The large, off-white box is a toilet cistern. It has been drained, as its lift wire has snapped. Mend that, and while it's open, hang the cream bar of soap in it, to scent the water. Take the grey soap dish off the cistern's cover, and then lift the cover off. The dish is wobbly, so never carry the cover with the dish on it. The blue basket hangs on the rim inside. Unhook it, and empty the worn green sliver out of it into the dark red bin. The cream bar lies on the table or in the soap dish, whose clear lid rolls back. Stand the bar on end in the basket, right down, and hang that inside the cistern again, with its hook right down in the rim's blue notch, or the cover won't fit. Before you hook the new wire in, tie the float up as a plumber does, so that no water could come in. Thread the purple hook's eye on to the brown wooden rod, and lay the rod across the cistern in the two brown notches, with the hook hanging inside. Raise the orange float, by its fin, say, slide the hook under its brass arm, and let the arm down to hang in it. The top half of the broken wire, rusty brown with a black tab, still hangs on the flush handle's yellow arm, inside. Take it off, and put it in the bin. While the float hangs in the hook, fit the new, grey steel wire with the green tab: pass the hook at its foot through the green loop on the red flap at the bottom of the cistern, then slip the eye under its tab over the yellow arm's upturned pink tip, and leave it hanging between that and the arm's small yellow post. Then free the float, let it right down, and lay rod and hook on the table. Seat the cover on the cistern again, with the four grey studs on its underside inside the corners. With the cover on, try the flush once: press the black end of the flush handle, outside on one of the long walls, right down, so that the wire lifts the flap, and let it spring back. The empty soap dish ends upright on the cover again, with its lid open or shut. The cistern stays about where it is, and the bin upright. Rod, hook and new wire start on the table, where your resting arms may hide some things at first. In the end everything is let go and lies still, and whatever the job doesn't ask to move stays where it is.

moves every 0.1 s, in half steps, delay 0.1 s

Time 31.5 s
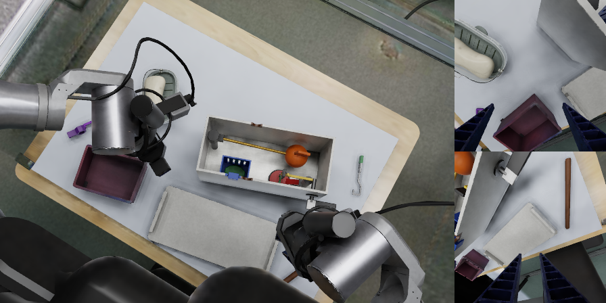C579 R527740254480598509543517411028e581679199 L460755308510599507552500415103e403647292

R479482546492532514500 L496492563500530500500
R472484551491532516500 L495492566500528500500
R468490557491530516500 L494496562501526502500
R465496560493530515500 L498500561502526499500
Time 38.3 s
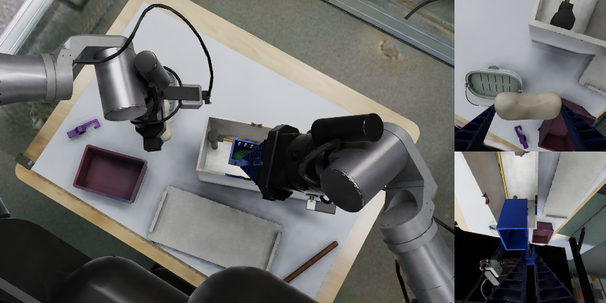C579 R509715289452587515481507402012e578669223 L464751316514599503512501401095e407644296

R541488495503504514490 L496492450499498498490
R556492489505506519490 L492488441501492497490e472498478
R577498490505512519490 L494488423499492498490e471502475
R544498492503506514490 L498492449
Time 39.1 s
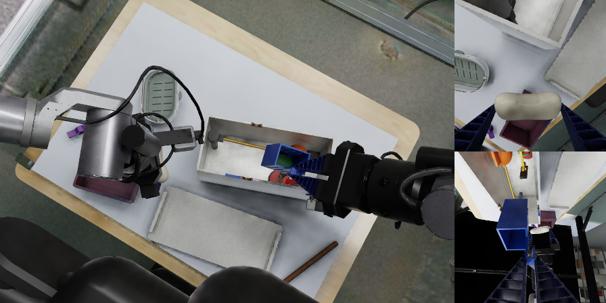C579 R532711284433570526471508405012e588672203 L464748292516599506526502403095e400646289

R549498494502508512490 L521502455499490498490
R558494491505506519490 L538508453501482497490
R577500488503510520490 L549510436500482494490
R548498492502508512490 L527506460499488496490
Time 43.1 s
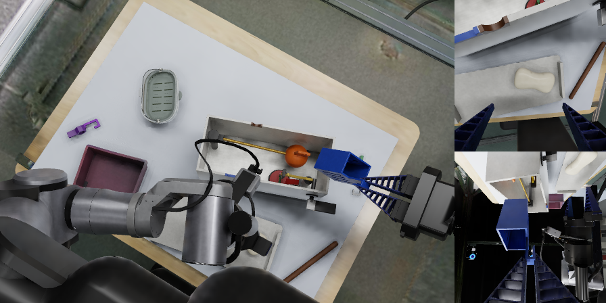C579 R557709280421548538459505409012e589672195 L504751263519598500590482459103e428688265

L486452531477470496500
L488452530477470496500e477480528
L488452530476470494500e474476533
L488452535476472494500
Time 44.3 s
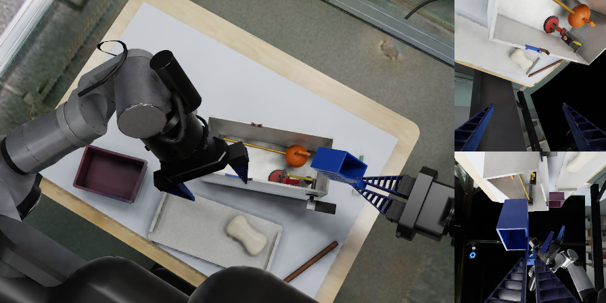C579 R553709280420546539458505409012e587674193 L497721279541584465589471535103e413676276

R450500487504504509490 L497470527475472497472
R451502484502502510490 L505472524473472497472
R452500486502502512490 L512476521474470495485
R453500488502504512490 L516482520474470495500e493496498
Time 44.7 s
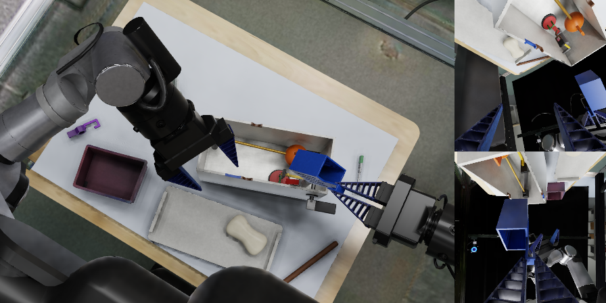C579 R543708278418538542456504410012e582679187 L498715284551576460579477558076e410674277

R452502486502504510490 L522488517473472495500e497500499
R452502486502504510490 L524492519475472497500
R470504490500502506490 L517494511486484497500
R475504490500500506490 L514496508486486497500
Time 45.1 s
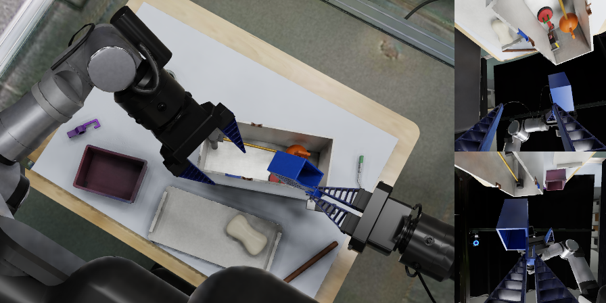C579 R536708276417532545453503412012e578682183 L501713287560568458567486573076e410674276

R471502492500502506490 L520494507483482496500
R469502491500502506490 L519496510484482498500
R483502494 L510498505491490499500
R485504495501500502490 L510498505493492498500
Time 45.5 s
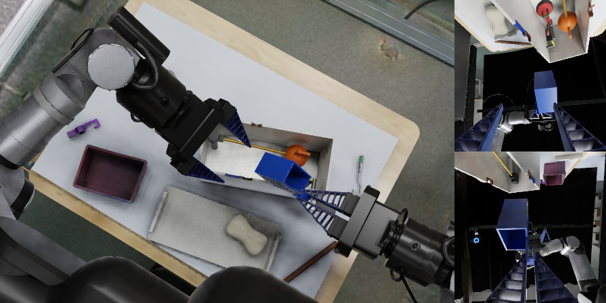C579 R531708275416529546452501412012e574684180 L505713289565563458559492580076e411676274

R483504496501502504490 L510496505490490497500
R483504494 L510496505490490497500
R485502493499500503490 L508498505493492498500
R485502495499500503490 L510498505493492498500
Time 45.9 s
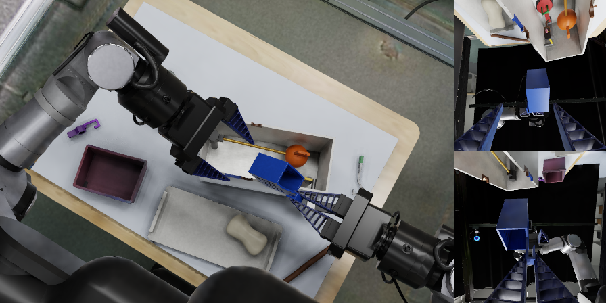C579 R528708274416526547451501413012e572685179 L507712289569560459554496584076e412677273

R485504495500500504490 L510498505491492499500
R487504494 L508498503493492498500
R493504494 L505498502
R497502497
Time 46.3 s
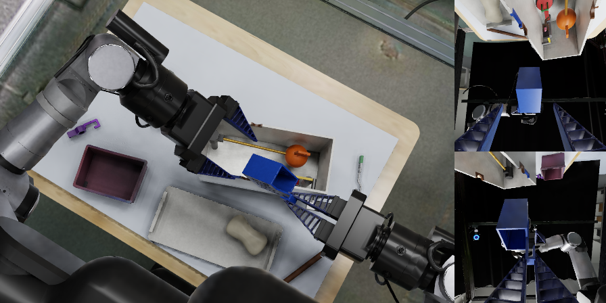C579 R525708274415524547451500413012e571686178 L508712290571558460549500587076e412678273

hold
hold
R499504498
R499504498
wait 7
L512512493
L525524486
L524526484
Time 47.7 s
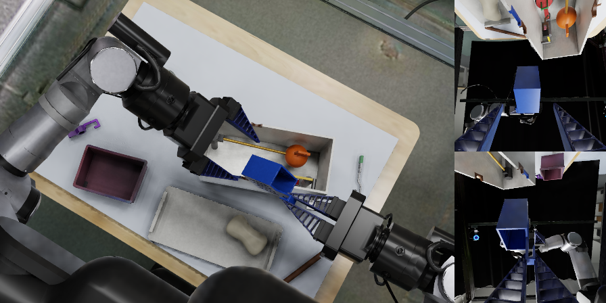C579 R525708274415525547451500413012e571686178 L510713289572557460549500587076e413679272

L519522488
L510514494
L510512494
L511512496
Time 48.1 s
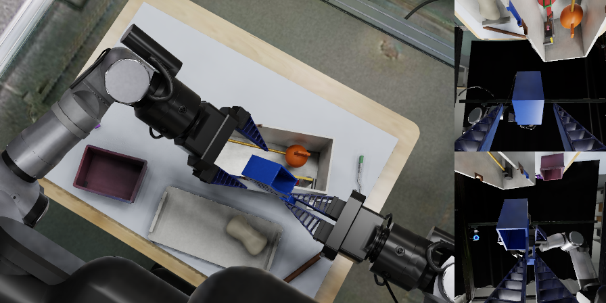C579 R525708274415525547451500413012e571686178 L514717287572557460549500587076e416681271

L511512496
L509510496
L509510496
L509510496
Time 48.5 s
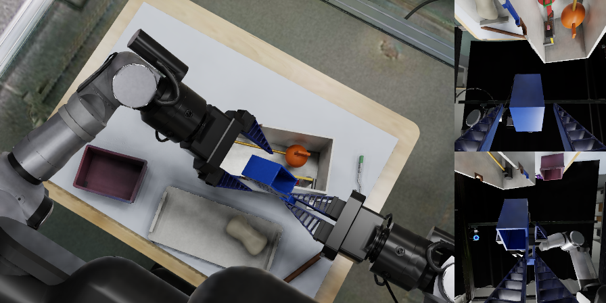C579 R525708274415525547451500413012e571686178 L516718286572557460549500587076e417682270

L507510497
L502506499500500500492
L500504500500500500492
L498504501500500500484
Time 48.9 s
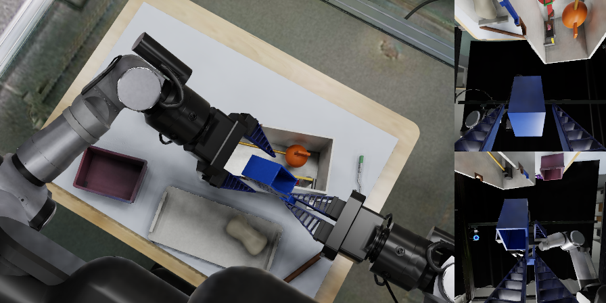C579 R525708274415525547451500413012e571686178 L517719285572557460549500587071e418682270

L498504501500500500484
L498502501500500500484
L500502500500500500484
L501502502500500500484
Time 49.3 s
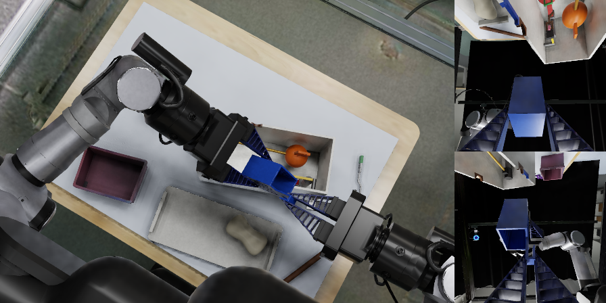C579 R525708274415525547451500413012e571686178 L517719285572557460549500587047e418682270

L498502501500500500484
L498502501501500502484
L499502503501500502492
L501502502500500500492
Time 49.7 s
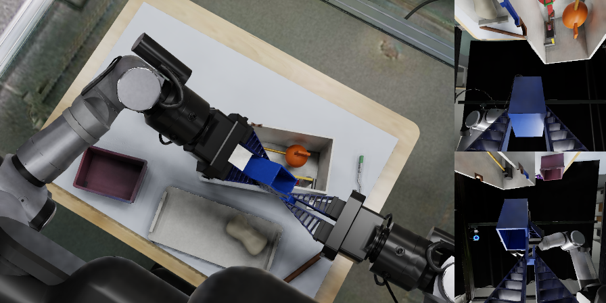C579 R525708274415525547451500413013e570686178 L517720285572557460549500587042e418682270

L501502502500500500492
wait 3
R500498500500502500520
R500498500500500500520
R500500500500500500515
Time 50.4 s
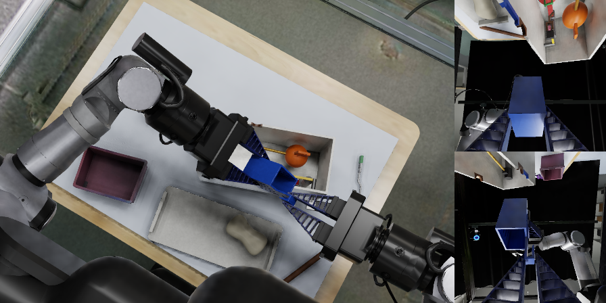C579 R525708273415525547451500413023e570686178 L517720285572557460549500587042e418682270

hold
hold
hold
hold
R518504487499502496540 L471498507503500503490
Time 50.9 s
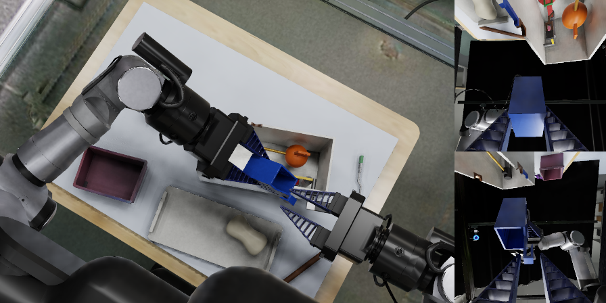C579 R525708273415525547451500413031e571686177 L517720285572557460549500587042e417682270

R536510471495502493540 L441496514505498507490
R542510469495502491532 L435494516503498507490
R517528476491504488513 L439508508503498507490
R498546479487506483500 L436522505504496511490
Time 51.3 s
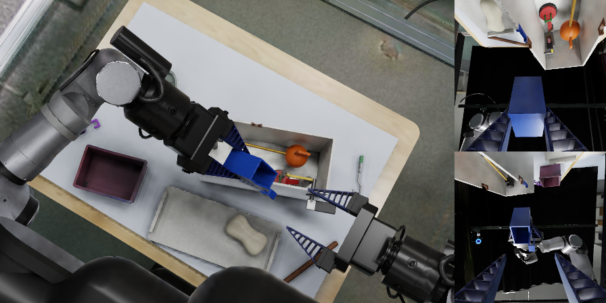C579 R531711269418530548449500414075e572684173 L507720288570561463547500588042e411679269

R489554476487504482500 L432528502505496513490
R492530486494502490500 L458516501503498507490
R492532486492502490500 L458516501503498507490
R492548484490504485500 L443522502504498511490
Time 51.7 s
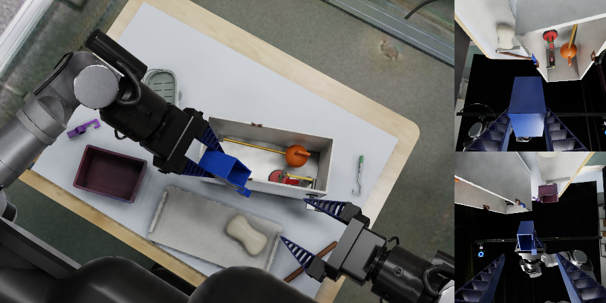C579 R529720265423542548447498415077e572683168 L496724289566567466545501589042e405676266

R488554479487504482500 L433528504505496513490
R492532486491504488500 L458516501503498507490
R492530486494502490500 L458516501503498507490
R494548483490504485500 L444522504506498510490
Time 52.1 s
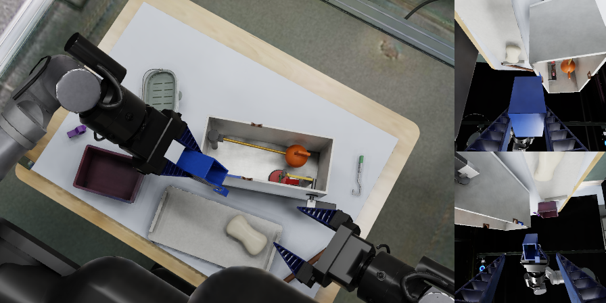C579 R528729262429553547444498417077e570683165 L485729290562573469543501590042e399673262

R490552478487506483500 L431530505507496512490
R492530486492504490500 L460516500503498507490
R491530486492502490500 L458516501503496507490
R492546484489504483500 L442522505504496509490
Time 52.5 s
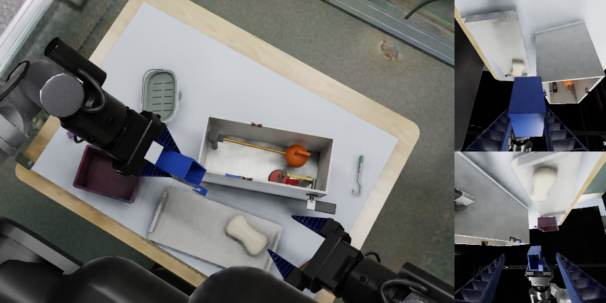C579 R527738259437563545441498419077e568683162 L474733291557578473542501591042e395670259

R486552480487504483500 L430530503505496513490
R489528489493502492500e479508495 L458518503504498509490
R491530488492504490500e475508497 L458518501503498507490
R494546485489506483500 L442524505504496511490e490494478
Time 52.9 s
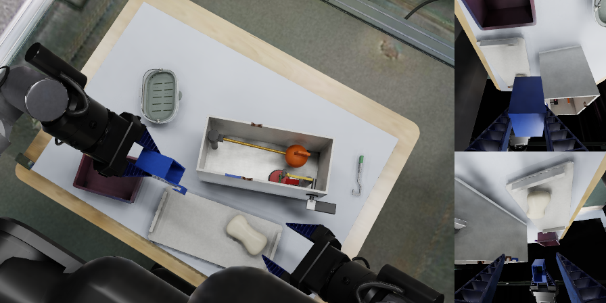C579 R525747256445573541438498421077e565684161 L464738292552582477540501592042e391667255

R484550480489504483500 L429530504503494514490e488492475
R489528489495502491500 L460516500502496506490
R489530489493504492500 L456518502503496507490
R494546483488506485500 L442524505504498511490
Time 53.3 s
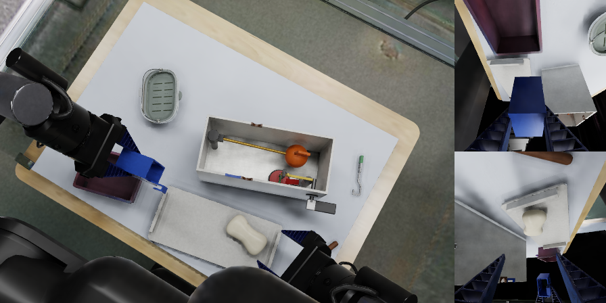C579 R524755253454581538436500423077e560685160 L453742293547586481537501593042e389666252

R485552478487504483500 L429528504505496513490
R491532486492502490500 L456516502503496507490
R493510494 L456518502502496510490
L442524505504498511490
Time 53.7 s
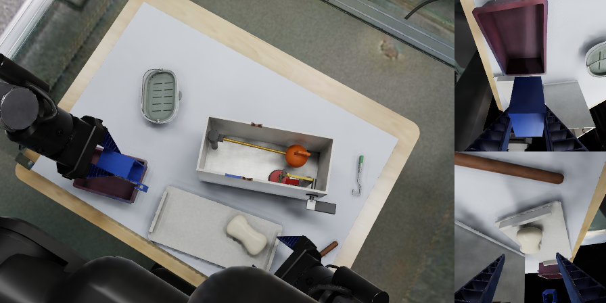C579 R522763250463586533434500425077e555687161 L441747294540590485535500594042e387664249

L435526503504496511490
L456516502503496507490
L465514503505498513490
L465516503506498517490
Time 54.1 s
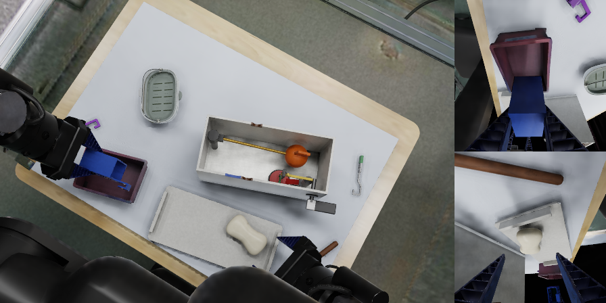C579 R522763250463587533434500425077e555687161 L432751295534593488533500594042e386662247

L472514500503500514490
L477512500502500512490
L485508501503500507490
L491506499505500513490
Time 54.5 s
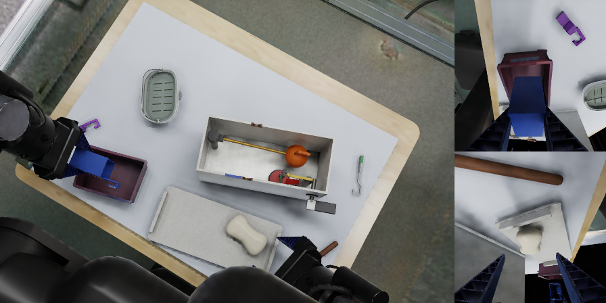C579 R522763250463587533434500425077e555687161 L426754296525597492532500595042e385661246

L489508500507500519490
L494506500506502517490
L496506500503502514490
L497504499506502521490
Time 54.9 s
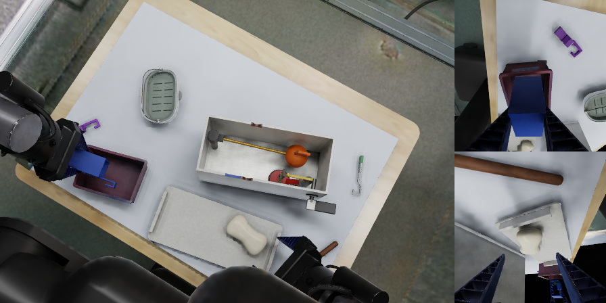C579 R522763250463587533434500425077e555687161 L423756296513599496532500595042e385661246

L496504501512500532490
L507500497512502532490e519528504
L513498495510504532490e526536507
L514498497510502532490
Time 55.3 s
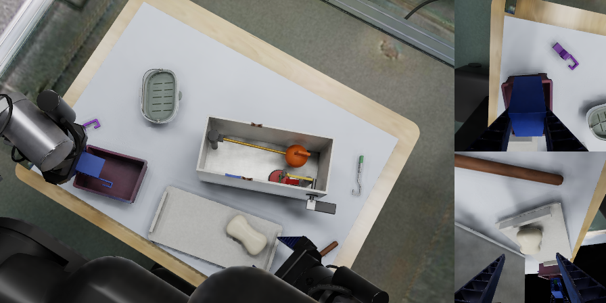C579 R522763250463587533434500425077e555687161 L421757296486599504532500595042e389666247

L515498499512502532490
L512498498506502517490
L511500496
hold
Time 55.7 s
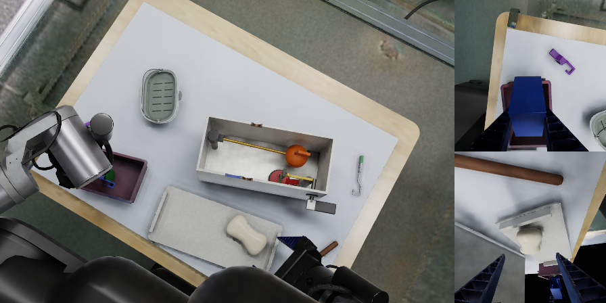C579 R522763250463587533434500425077e555687161 L423756296473596510532500595042e393671250

hold
hold
hold
hold
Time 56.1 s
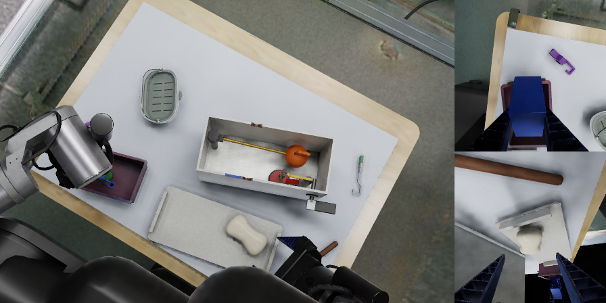C579 R522763250463587533434500425077e555687161 L423756296473596510532500595042e392670249

R486522514 L499492498496500489490
R470544529500502500500 L499486498491500476490
R466542528 L491484505494500479490
R477534517 L491484505493498477490
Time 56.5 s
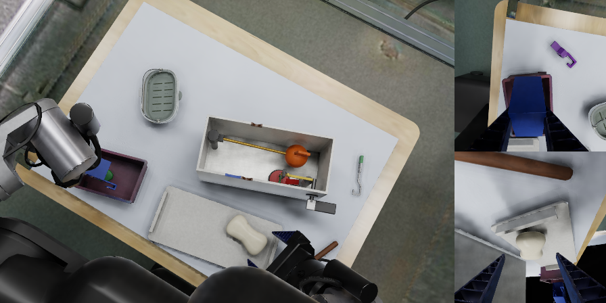C579 R519769253463587533433500426077e552689165 L424755296484599506533500594042e389667248

R486530514 L494482502488498468490
R485528512 L497474508490498468490
R487526511 L505470507490498468490
R490514506500500500460e511502513 L527466505490498468490
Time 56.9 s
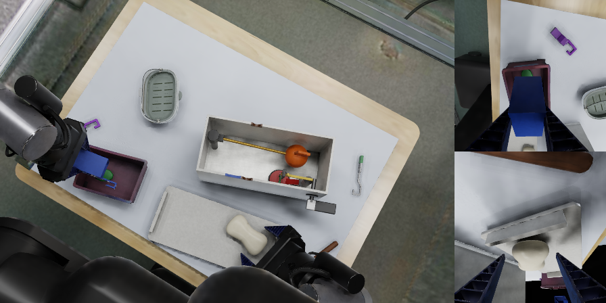C579 R515776256463587533433500426077e551690169 L426749295511599496534500594042e385660246

R495502504500500500460e519498505 L543462505490496469490
R500500500500500500460 L534472504493498481490
R498498501500500500460 L534472506493500481490
R498498501500500500460 L551462504492500473490
